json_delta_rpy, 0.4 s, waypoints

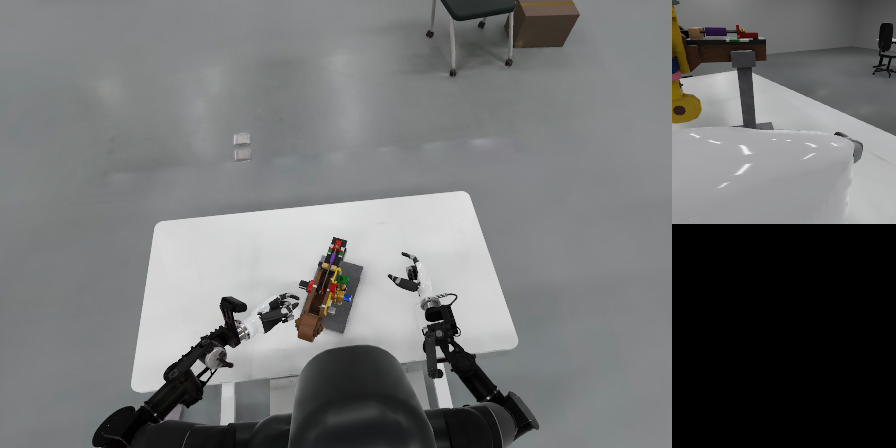R 458 -197 153, 56 82 -11, 82 -57 1, 75, tips -63 118 188, -70 206 193, -55 135 143, -77 133 138, -98 136 136. L 349 98 210, 6 -95 31, 87 -11 -48, 10, tips 23 139 189, 28 169 200, 30 137 150, 52 135 148, 72 138 148. Camera 2 -7 1229, 50 -1 -87, -6 -100 -2

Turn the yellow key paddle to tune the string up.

{"right": {"grip": 0.91, "thumb": {"thumb_x": 0.2, "thumb_y": 0.6, "thumb_z": -0.1}, "index": {"index_x": 0.0, "index_y": -0.2, "index_z": 0.1}}, "left": {"position": {"x": -1.5, "y": -7.0, "z": 0.9}, "rotation": {"roll": -0.1, "pitch": -0.2, "yaw": -0.1}, "grip": 0.09}}
